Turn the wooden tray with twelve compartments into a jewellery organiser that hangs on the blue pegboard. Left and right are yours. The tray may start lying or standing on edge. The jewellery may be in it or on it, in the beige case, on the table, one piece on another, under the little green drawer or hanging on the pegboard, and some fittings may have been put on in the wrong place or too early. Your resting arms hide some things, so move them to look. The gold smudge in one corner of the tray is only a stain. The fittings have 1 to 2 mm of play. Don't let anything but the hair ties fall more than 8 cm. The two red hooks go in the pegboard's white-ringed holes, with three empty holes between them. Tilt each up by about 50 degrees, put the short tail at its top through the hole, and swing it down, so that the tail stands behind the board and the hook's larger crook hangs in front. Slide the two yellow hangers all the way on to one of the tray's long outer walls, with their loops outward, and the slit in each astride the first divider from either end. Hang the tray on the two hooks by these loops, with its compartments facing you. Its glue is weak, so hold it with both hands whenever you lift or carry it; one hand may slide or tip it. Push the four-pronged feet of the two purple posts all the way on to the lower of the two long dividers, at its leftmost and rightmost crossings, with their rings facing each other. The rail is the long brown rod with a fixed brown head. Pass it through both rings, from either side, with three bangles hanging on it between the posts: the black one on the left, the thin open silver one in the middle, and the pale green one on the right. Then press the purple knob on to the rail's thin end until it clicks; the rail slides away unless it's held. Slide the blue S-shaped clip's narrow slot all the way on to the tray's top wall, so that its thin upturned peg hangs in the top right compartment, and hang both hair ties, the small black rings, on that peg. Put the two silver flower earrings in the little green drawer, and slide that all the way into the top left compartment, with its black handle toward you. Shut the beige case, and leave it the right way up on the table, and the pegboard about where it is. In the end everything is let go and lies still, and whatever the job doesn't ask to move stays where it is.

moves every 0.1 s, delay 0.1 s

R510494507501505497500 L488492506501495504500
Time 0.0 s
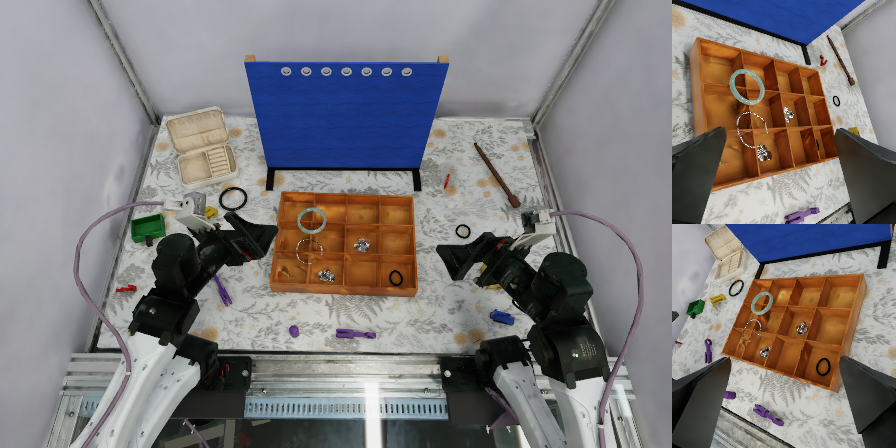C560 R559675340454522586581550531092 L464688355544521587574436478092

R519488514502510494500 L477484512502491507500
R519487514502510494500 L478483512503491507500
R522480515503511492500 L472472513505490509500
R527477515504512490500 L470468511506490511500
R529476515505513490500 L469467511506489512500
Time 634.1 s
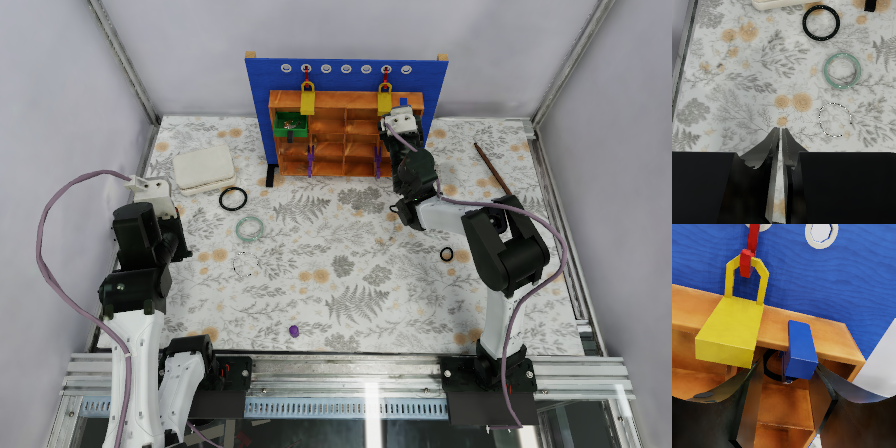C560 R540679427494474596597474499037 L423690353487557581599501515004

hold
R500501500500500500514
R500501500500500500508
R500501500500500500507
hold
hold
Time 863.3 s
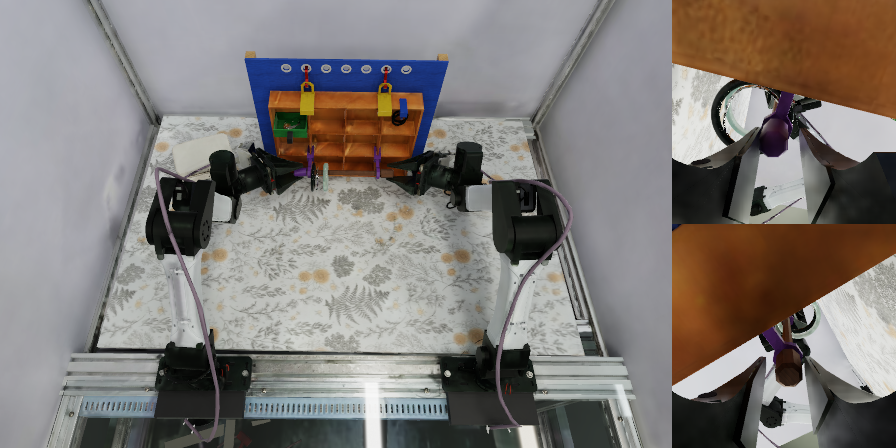C560 R537718414416526548499587451033 L481717414583512554499403523033

R499500498
R499500498
R499500498
R499500498
R499500498
R499500498
R499500498
R499500498
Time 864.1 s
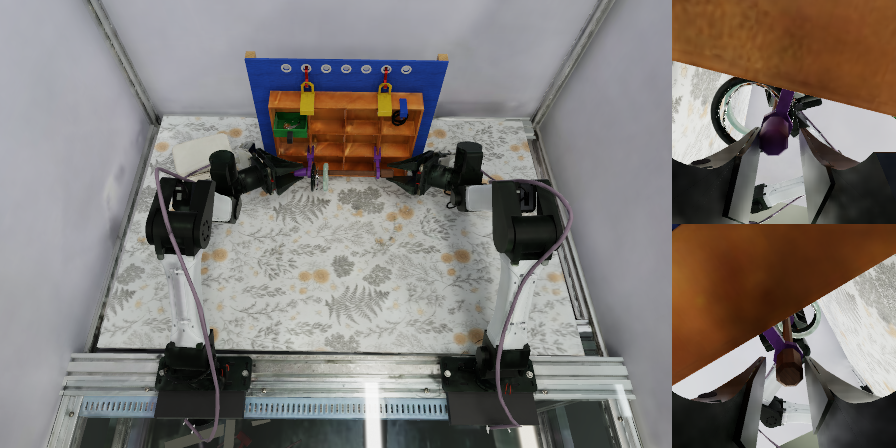C560 R537718414416526548499587451033 L481717414584512553499403523033

hold
hold
hold
hold
R500500500500500500513 L500500500500499500513
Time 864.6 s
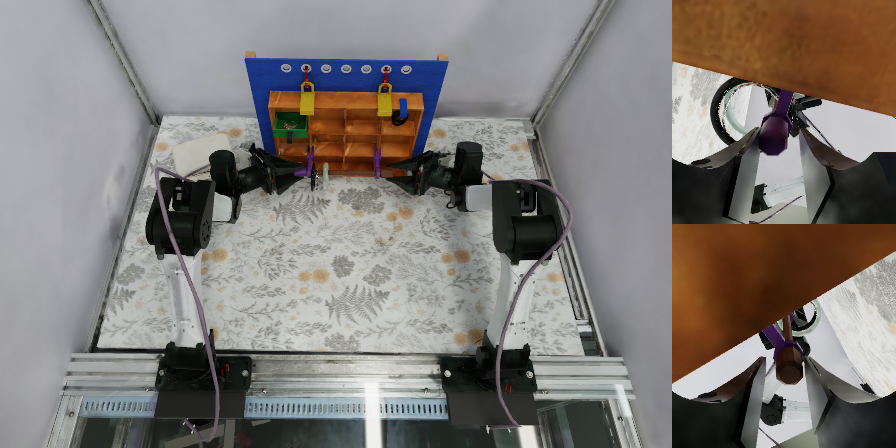C560 R537718413416526547499587451033 L481717414584512553499403523033

R500500500500500500513 L500500500500499500513
R500500500500500500510 L500501500500499500509
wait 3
R508498496 L492499495
R516496491 L484499491
R527490485501500499500 L473494484
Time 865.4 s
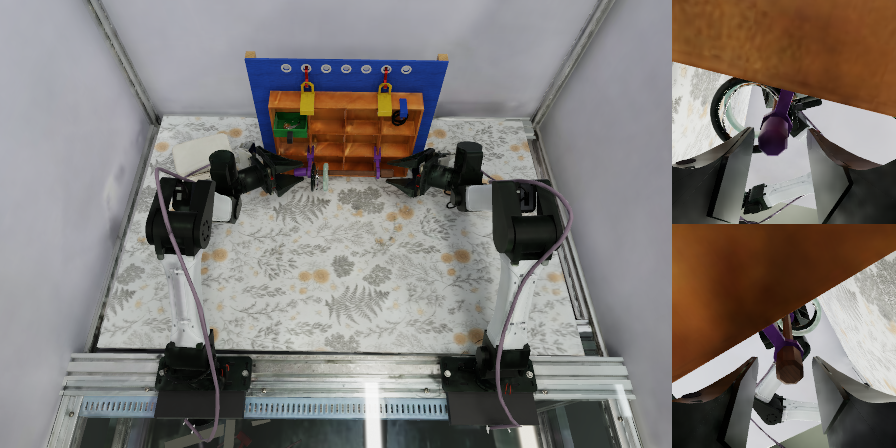C560 R537717413415525547499587451046 L481717413584512553499403524046

R537489479501501498500 L465488477501499502500
R537493480500501497500 L463480479504499502500
R532491481504503491500 L467467485509496507500
R525489482507504486500 L473463490512493512500
R521490480509506482500 L475466491511490517500
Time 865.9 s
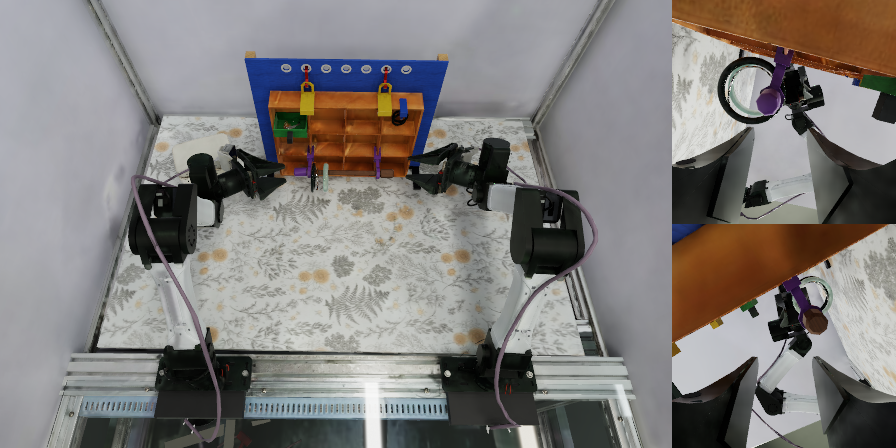C560 R549706408418525551501591458046 L469711409580513558502402519046

R522490483511508478500 L475469493511487519500
R524498485510510476500 L474479494509486521500
R527506486508511475500 L471489493507484522500
R528512485506511474500 L469497490504484524500
R528515483505510473500 L469500487503484524500
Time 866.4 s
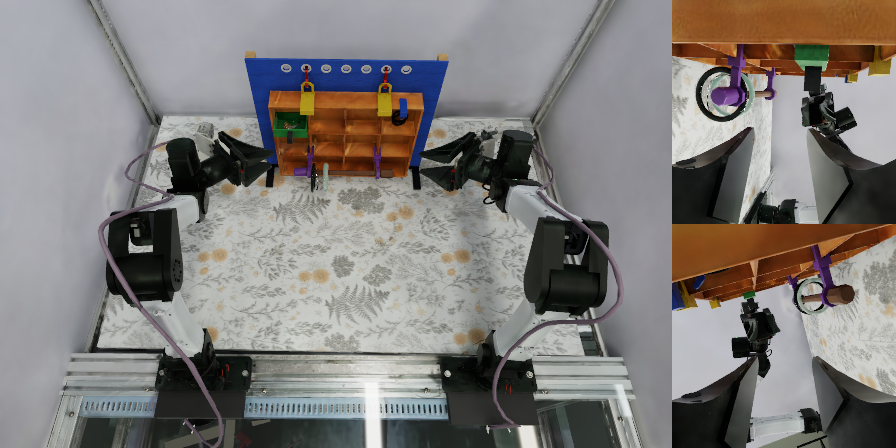C560 R555693402428531563521595477046 L463695407569518570524403502046

R529515481505510472500 L469500484503485525500
R530516479505509472500 L468502481502486526500
R531518477504509471500 L467505477501486527500
R532520477503509471500 L466508475500487527500
R533522475501509470500 L466510471499488528500
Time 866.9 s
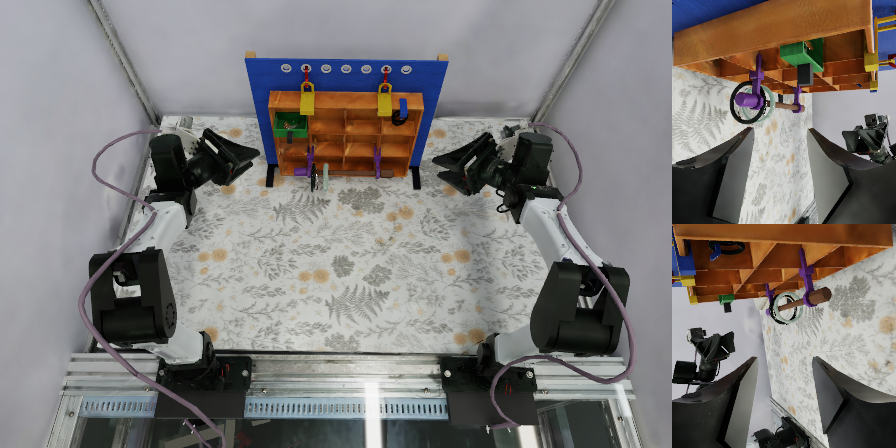C560 R562688394444539573546588489046 L454688401551528581550414498046

R534523474500508470500 L465512469497488528500
R536524472499508469500 L465515466496489529500
R537526471499508469500 L465516463495489529500
R537528468497507468500 L464518460494490529500
R538528467496507468500 L464520458493491529500
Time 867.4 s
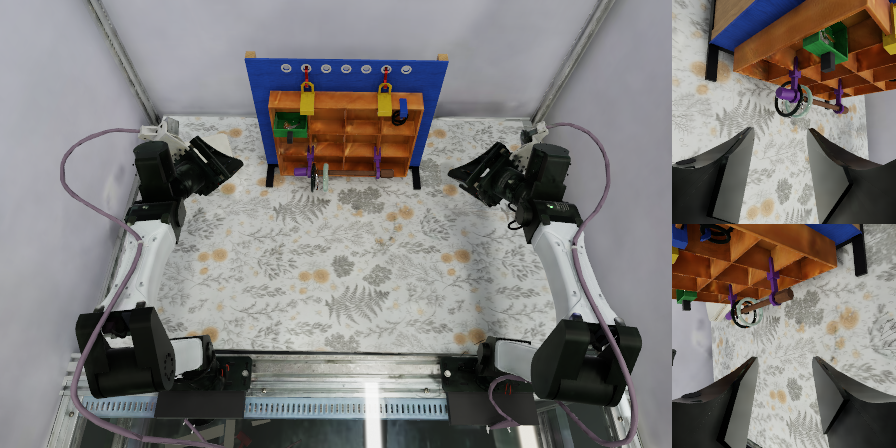C560 R570685383463545581571570494046 L445684390532538587575434501046

R539528466495507468500 L463522455491491529500
R539529464494507468500 L464523454490492529500
R539530463492506469500 L465524452489492528500
R539530463491506469500 L465525451488493528500
R533529473491505476500 L472525462489494521500
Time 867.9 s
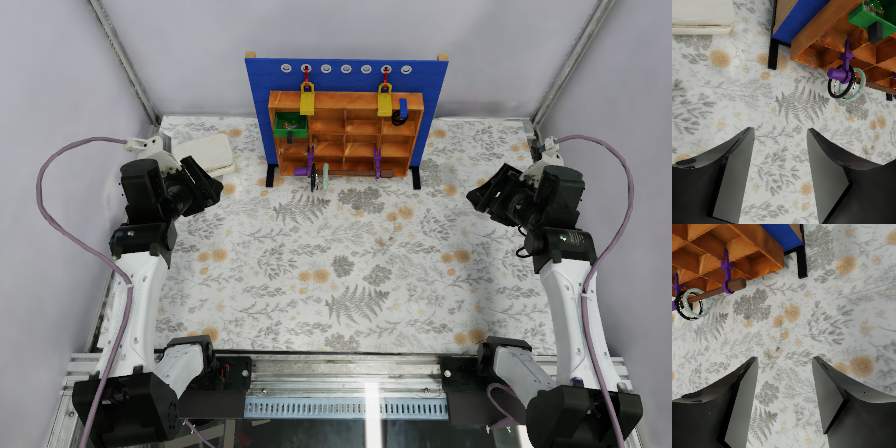C560 R579684370482550585590543494046 L436684375512546588592462507046

R532531473490505477500 L473525463488495520500
R530530475489505478500 L475525465488495519500
R529529475489505479500 L475524464488495518500
R524525482490505484500 L481521473491496513500
R522525484490504486500 L483519477491496511500
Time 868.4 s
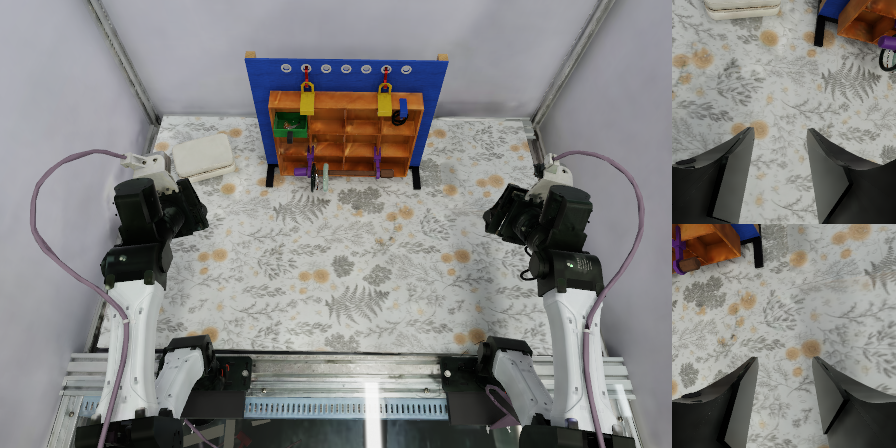C560 R586685360495553585597522492046 L429685363499552585598483511046

R520526486490504487500 L484520480491496510500
R520525486490504487500 L485519480491496510500
R519523488490504489500 L486517481492497509500
R517521490491504490500 L488515483493497507500
R516522492491504491500 L489516485493497506500
